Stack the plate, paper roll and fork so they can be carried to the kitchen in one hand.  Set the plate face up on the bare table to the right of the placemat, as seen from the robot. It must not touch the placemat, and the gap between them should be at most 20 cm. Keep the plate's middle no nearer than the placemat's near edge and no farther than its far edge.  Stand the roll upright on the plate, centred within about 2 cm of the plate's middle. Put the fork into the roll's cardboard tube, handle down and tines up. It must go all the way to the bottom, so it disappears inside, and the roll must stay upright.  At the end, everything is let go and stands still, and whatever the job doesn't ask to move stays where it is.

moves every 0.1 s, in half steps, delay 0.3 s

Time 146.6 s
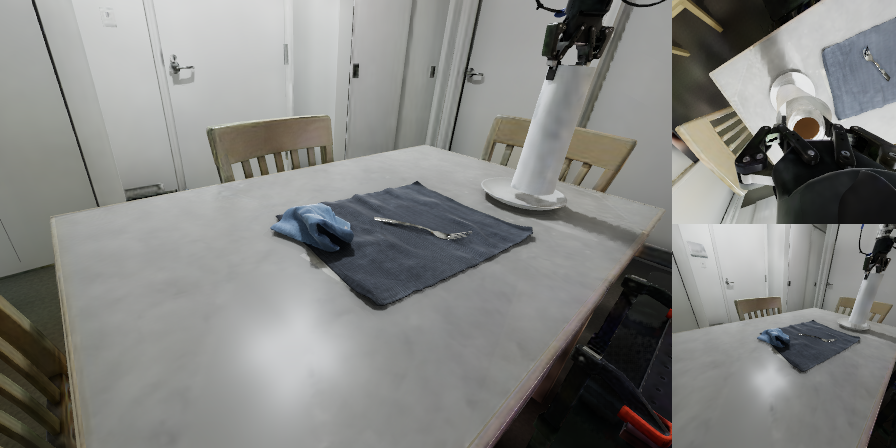C528 R626507442501600500402501479062e622407327

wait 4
R498510497
R496516498
R496522498
R497524500
R497520500
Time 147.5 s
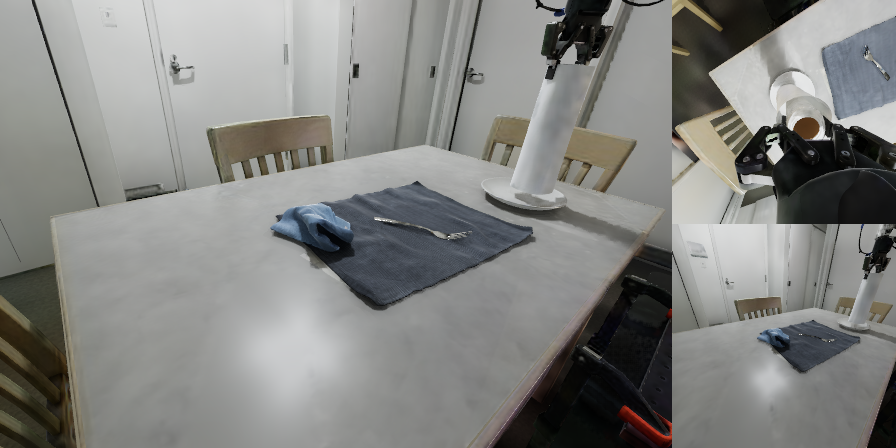C528 R625507442501600500402501479062e621407327

R500520500
R501520502
R501520502
R500516500
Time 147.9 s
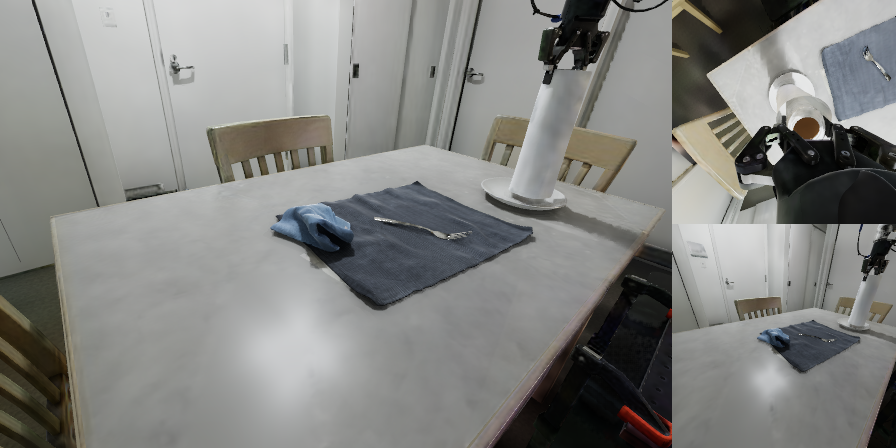C528 R625509442501600499402501480062e620408328

R502512499
R499508498
R500506497
R500506497
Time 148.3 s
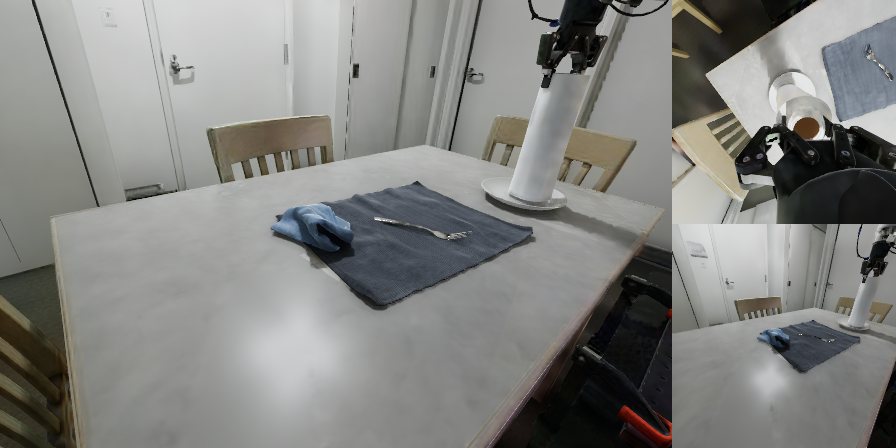C528 R625511443501600499402501480062e619408329

R500504497
R499502496
R498498497
R498496497
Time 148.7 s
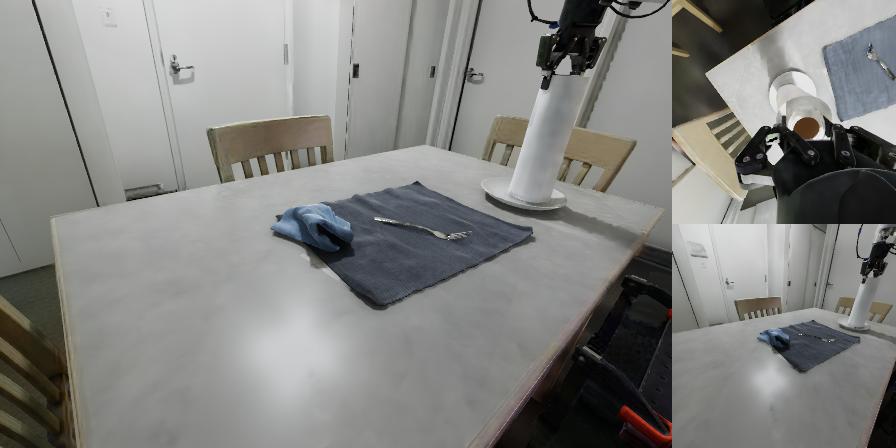C528 R625512443501600500402501480062e619409329

R498496497
R498496497
R498496497
R498496497
hold
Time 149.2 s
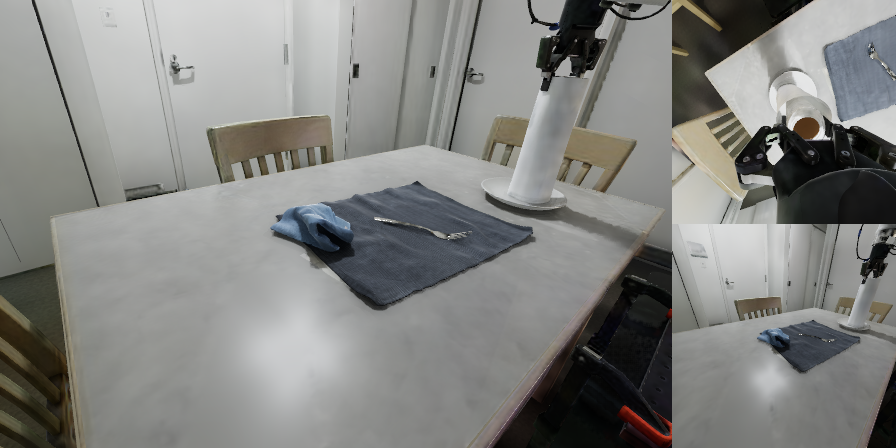C528 R625512443501600500402501480062e620408329

hold
hold
hold
R500502500500500500527
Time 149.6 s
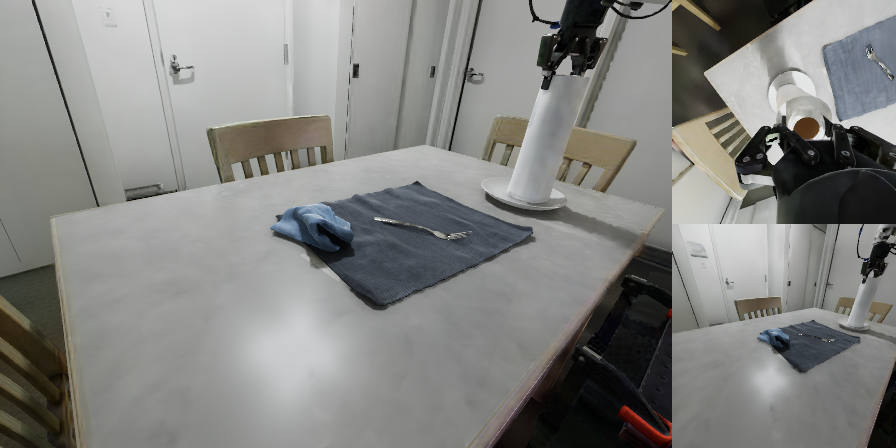C528 R625512442500600500402500480062e620408328

R500502500500502500527
R501502502500502500527
R501500502500502500520
R501500502500502500512
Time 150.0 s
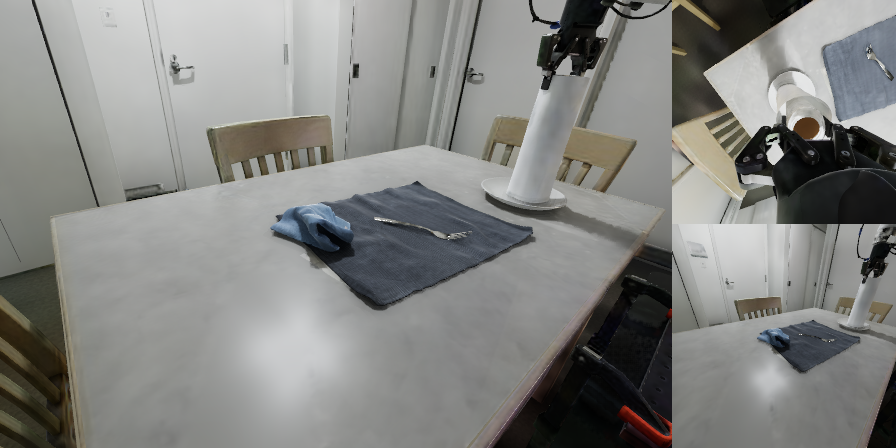C528 R625512442500600500402500480065e620408328

hold
hold
hold
hold
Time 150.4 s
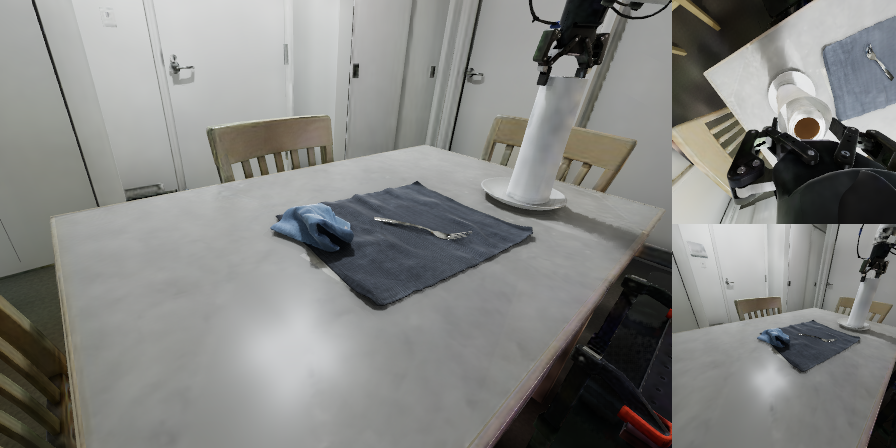C528 R625512442500600500402500480089e620408328

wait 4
R501466502
R500430500
R500398500
R501376494
R502404490
R504440489
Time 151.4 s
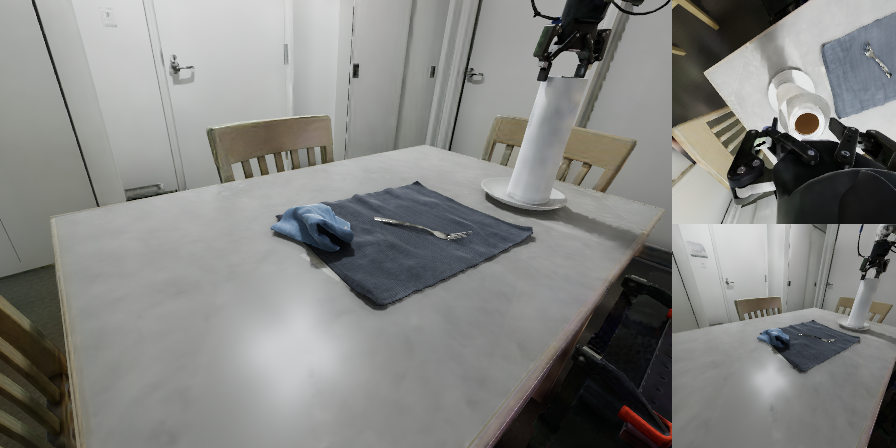C528 R625508443499600501402499481089e621408327

R506476488495498494500
R507494489495498494500
R505498491494498492500
R503498495495498494500
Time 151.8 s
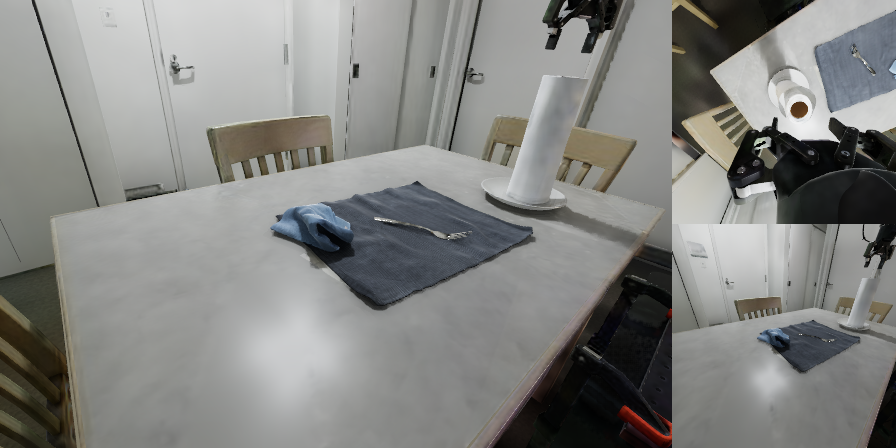C528 R624495443497600503402497481089e624406324

R503496500
R504498505
R504500505
R504502505
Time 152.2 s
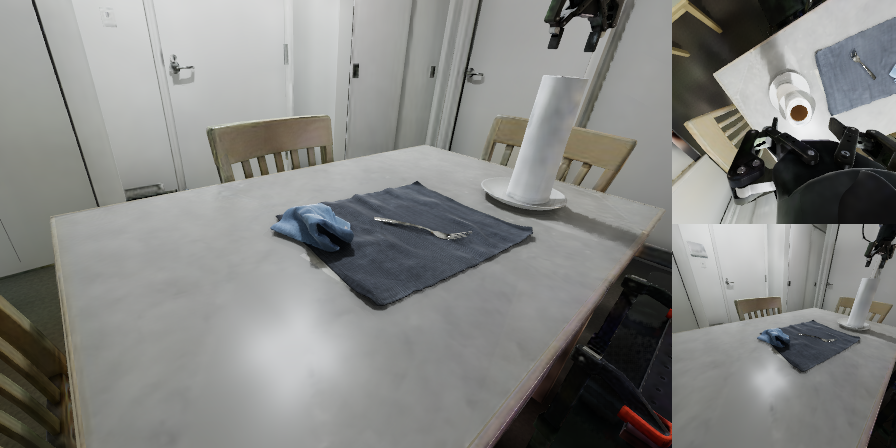C528 R624495442499600500402499480089e624406324

R502502503
hold
hold
hold
